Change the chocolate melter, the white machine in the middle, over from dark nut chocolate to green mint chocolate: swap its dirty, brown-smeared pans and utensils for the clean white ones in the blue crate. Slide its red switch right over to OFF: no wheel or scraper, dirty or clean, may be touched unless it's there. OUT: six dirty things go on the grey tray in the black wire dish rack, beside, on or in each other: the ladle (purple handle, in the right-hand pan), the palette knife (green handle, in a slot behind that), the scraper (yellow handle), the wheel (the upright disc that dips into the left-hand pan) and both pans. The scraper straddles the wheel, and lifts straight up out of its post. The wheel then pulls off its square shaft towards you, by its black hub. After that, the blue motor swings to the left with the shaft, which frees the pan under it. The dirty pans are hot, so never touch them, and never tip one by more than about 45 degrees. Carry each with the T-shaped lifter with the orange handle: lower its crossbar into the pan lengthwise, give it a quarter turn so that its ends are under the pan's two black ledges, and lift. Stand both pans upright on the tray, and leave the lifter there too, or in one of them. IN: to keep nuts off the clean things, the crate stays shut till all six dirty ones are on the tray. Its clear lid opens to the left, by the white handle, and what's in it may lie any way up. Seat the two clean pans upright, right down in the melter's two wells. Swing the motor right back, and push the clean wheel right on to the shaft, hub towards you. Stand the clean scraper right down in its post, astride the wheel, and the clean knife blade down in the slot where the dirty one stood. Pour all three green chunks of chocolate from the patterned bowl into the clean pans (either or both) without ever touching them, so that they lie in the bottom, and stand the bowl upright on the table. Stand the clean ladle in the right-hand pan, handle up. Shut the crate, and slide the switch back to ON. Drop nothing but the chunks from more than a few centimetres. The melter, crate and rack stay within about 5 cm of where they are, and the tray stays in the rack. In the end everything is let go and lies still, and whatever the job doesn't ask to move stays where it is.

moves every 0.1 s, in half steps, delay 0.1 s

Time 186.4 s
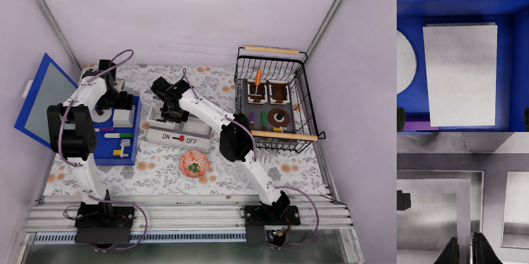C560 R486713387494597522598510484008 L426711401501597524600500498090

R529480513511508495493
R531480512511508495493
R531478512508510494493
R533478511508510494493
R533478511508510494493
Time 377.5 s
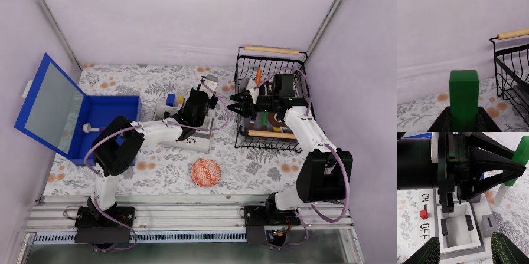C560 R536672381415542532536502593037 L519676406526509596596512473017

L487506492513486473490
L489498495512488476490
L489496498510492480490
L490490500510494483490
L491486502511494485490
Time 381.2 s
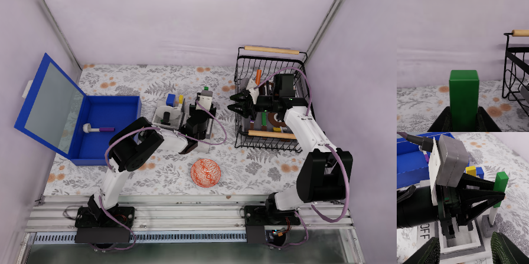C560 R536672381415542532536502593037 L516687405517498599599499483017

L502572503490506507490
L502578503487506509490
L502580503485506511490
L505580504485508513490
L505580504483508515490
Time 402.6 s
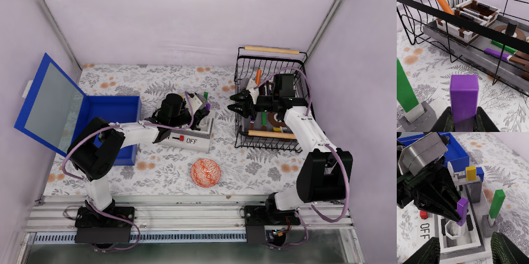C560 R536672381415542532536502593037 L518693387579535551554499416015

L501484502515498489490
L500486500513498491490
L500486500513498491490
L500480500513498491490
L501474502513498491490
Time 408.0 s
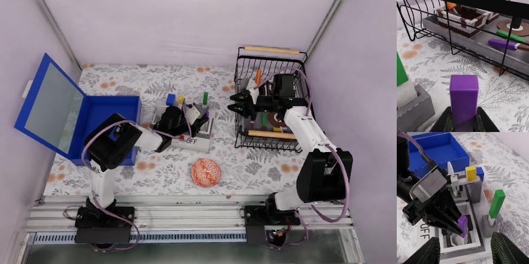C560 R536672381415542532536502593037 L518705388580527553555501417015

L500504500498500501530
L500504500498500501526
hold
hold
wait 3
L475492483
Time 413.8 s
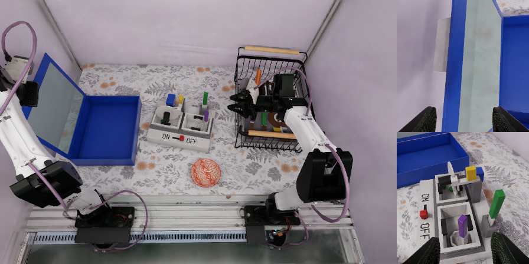C560 R536672381415542532536502593037 L377646365471581551595530506043

L487516475487506509500
L491518477489506508500
L492514479489506508500
L492510479492506509500
L490506480493504510500
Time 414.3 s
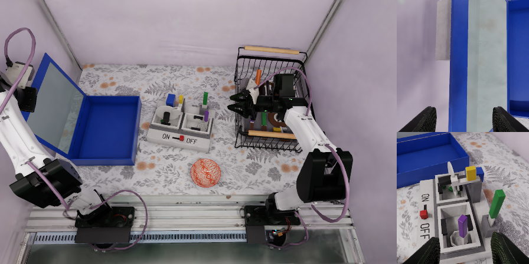C560 R536672381415542532536502593037 L375649362471583547595532502043

L493506480494504509500
L497498485497504510500
L496488488502502509500
L497484490503502508500
L498482491503502508500
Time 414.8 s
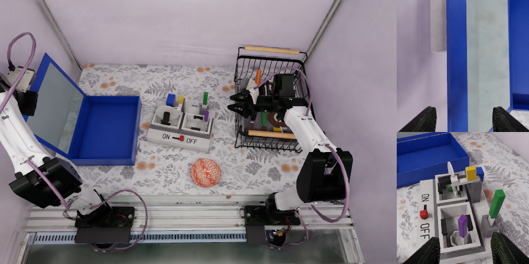C560 R536672381415542532536502593037 L374653361471585544595532499043

L498482491503502508500
L501482492503502508500
L501486494503500508500
L499490496
L499500498
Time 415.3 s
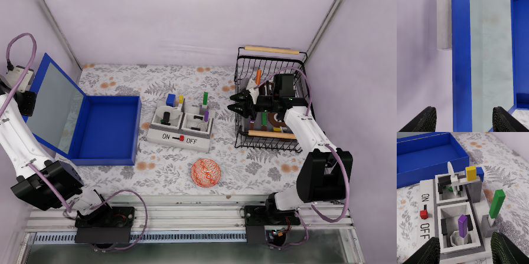C560 R536672381415542532536502593037 L374649360468583546593536500043

L500506503
L498510504
L500506503
L501506504
L501506504
L500506503
L500506503
L500506503
L501504504
L500504503
R500500500500500500506 L495518514500502497491
R500500500500500500506 L491534524502502499491
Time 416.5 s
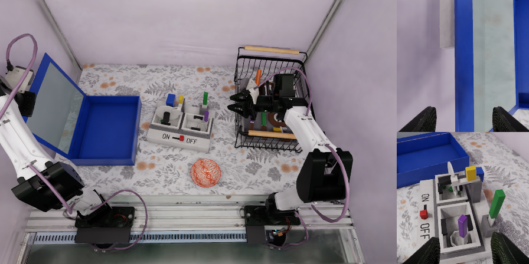C560 R536672381415542532536502593038 L374650360468583545593536500042

R500500500500500500505 L486546532502502499493
L483546537
L480540537
L482536536
L515514524506498515500
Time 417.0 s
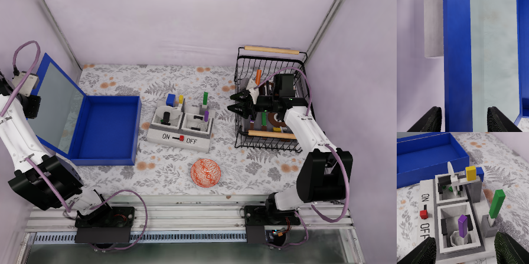C560 R536672381415542532536502593043 L371661364469585543594535499036

L548490512507494530500
L552474504509494528500
L567460490514492529500
L564462485516490528500
L561476488513488525500
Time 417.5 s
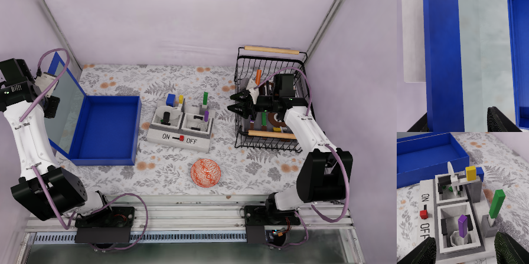C560 R536672381415542532536502593043 L382662367458579545588548498036

L570484491513492525500
L568490492515492524500
L559492489515490524500
L560496491517490523500
L557496493519488523500
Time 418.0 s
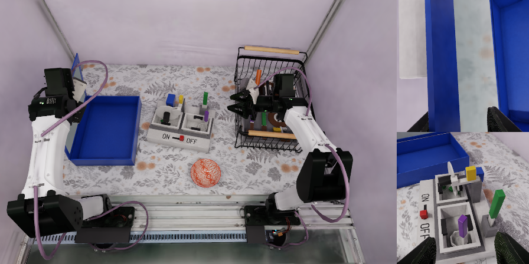C560 R536672381415542532536502593043 L400664367452571551581559494036

L554500493519488523500
L554506493519490523500
L548506494522488523500
L546506496524488522500
L544512495524490522500
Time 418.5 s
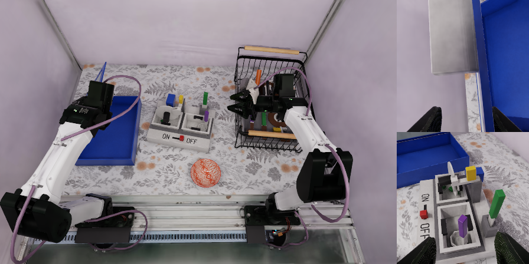C560 R536672381415542532536502593043 L416672367447564555573568492036

L543520498522490523500
L540526500519490523500
L540534503518492524500
L538538504519492523500
L535536504521494522500
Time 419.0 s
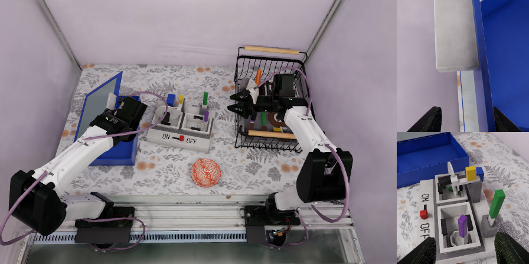C560 R536672381415542532536502593043 L430684367442555560564577492036

L534540505521494522500
L531542505521496522500
L529542506521496522500
L525546504519498523500
L521548502516500525500
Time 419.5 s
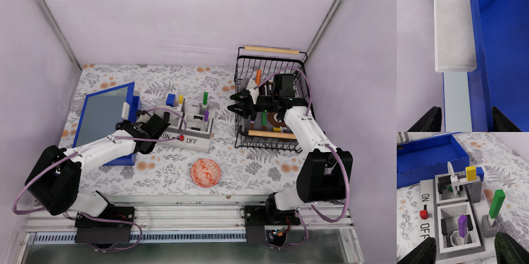C560 R536672381415542532536502593043 L438697368438547563556583492036

L517544500516500525500
L517540500516500525500
L518536501516500525500
R502476516489510498500 L515528504517502523500
R504450532478520497500 L511520505517502520500
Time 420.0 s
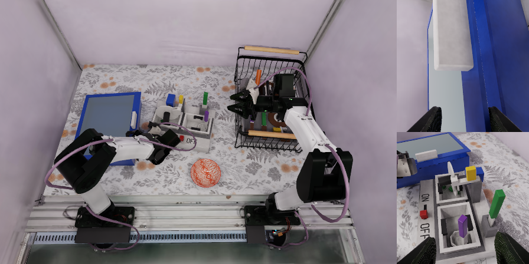C560 R536672381415542532536502593043 L443712367435540565545589490036

R504446536478522497500 L504500505519500516500
R499440543475526493500 L502498506518500514500
R492454540467530492500 L499500506516500515500
R492474530470526492500 L498500504512500513500
R487478529468528491500 L506488498509500513500
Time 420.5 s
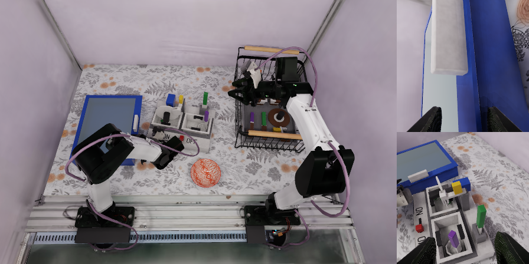C560 R535658390420546538547509588043 L445717368434534567541591494036

R485488523465532489500 L515474494507498512500
R476486528463536487500 L522456486505498514500
R470488527464538484500 L526442481505496514500
R470502520464542484500 L530432480504498512500
R469512518463544483500 L533430481502500509500
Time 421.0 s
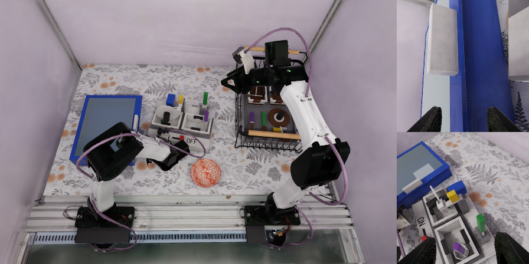C560 R529653393429557541561520577043 L451714366434533567541591496036

R465522513464546482500 L505422486494496502500
R464526512466546480500 L476416488485490493500
R462530508470548480500 L443416487480484480500
R462532506472550479500 L428410490482480469500
R461536501476552478500 L424426491483482463500
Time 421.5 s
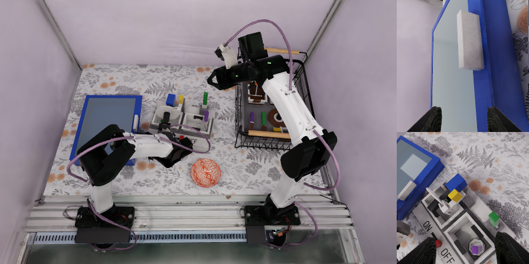C560 R517657393444572541577526558043 L449703365434542563552586496036

R460536497481552477500 L423450487480488463500
R458542491485554476500 L429476485480494463500
R457542485489556475500 L433486487483500460500
R454544482494556475500 L444488494494506458500
R456544478499558476500 L452486503501510457500
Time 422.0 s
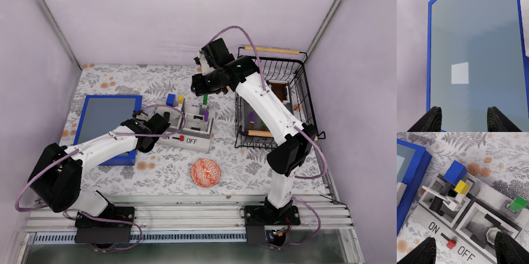C560 R502665387466583543592520534043 L433695363445564554575566498036

R477530489503548480500 L474488505504512468500
R483530487509546481500 L481484514510516473500
R482528486513546483500 L483484520515520474500
R481522487515542484500 L477484517515518477500
R470532472517538485500 L469478518520516480500
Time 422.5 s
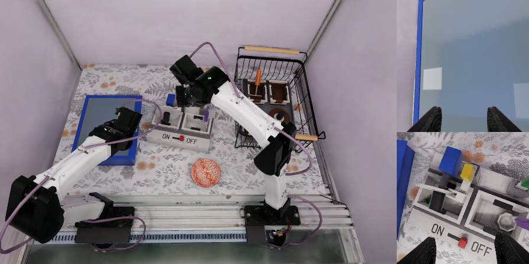C560 R495672381481586548598512517043 L426695364458569559585552499036

R470538470517538485500 L471480521522516486500
R478536474518538487500 L469488518520514490500
R485552469517536485500 L482488516515512494500
R490564465517534485500 L497482517512512496500
R495566466517532485500 L508482514509510498500
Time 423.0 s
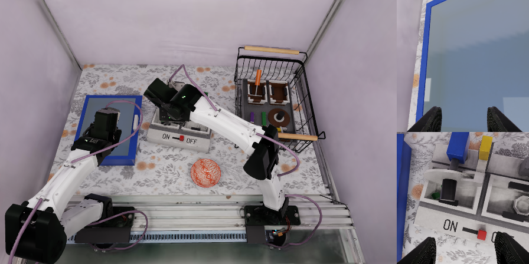C560 R486680371493584554600507503043 L420694366466566567589546499036

R500572470516530488500 L504486509506506498500
R505572479517530493500 L501488504
R513566488515528494500 L500490503
R520554497514526495500 L498490501
R522540506512520496500 L498490501
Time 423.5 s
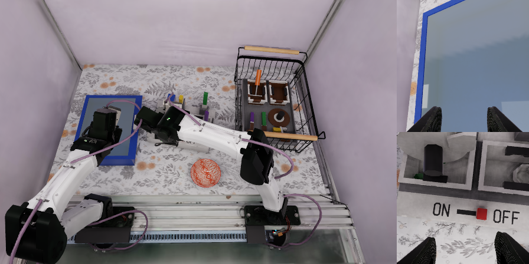C560 R486693363503583555600502491043 L421693367468566568589546497036

R526534508511518495500 L498494501
R527528510509514496500
R524518509509512496500
R523514511511510495500
R523506511509510496500
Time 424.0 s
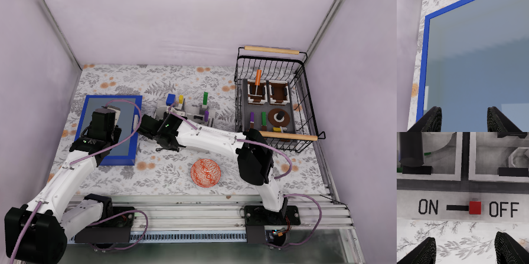C560 R488700362507584554599501485043 L421692367469565569589546498036

R524506512509510496500
R525506511509508496500
R525504511508508494500
R521496512509506496500
R518488514510506497500
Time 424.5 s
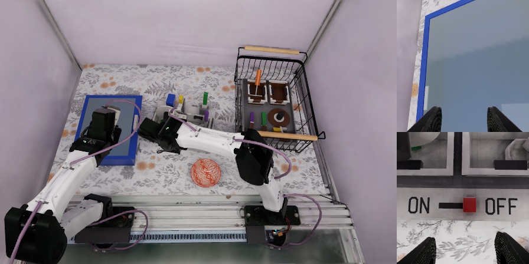C560 R489703361509584553599500483043 L421692367469565569589546498036

R517486513510506497500
R518486511509506496500
R518486511509506496500
R518486511509504496500
R517488510508502494500
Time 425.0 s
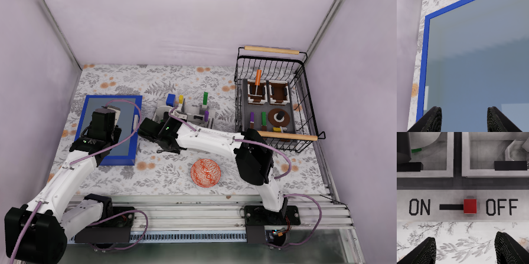C560 R490703362509583554598501482043 L421692367469565569589546498036

R512488506506502495500
R505486504
R504488502
R500492500
R499494498
